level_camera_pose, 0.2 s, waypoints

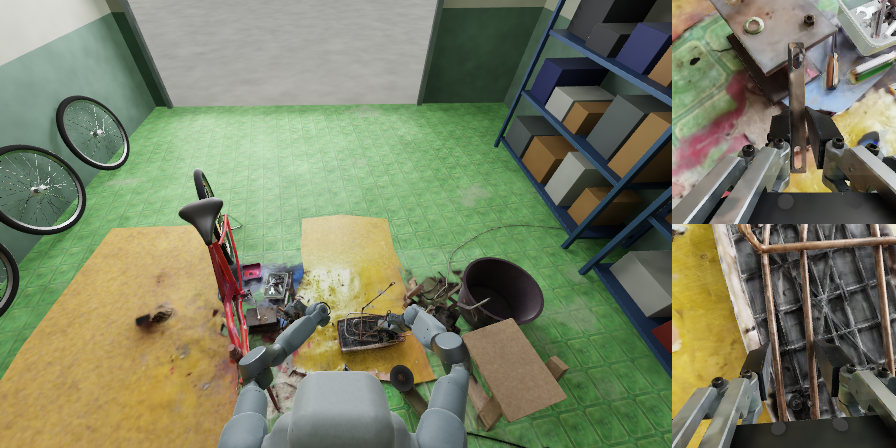R 208 1489 573, -44 90 4, 9 0 100, 38. L -261 1421 641, -57 78 27, 44 2 90, 14. Camera 1548, -1 74 67, 100 1 0
R552872393456590504509500600038 L435855410443578527544502590014

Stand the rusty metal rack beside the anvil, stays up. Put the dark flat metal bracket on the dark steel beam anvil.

R552872393456590505511500599000 L421852415442577526542501591000
